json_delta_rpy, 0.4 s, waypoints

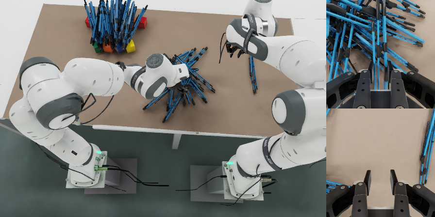R 516 -325 149, 0 0 -100, -1 -100 0, 35. L 335 -65 63, 11 -36 -93, -50 -83 27, 27. Camera -188 -4 1097, 38 2 -93, 7 -100 0

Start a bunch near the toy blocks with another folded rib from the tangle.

{"right": {"position": {"x": 0.1, "y": -0.4, "z": 0.0}, "rotation": {"roll": 0.1, "pitch": 0.0, "yaw": 0.0}}, "left": {"position": {"x": 0.0, "y": 0.0, "z": 19.1}, "grip": 0.00}}
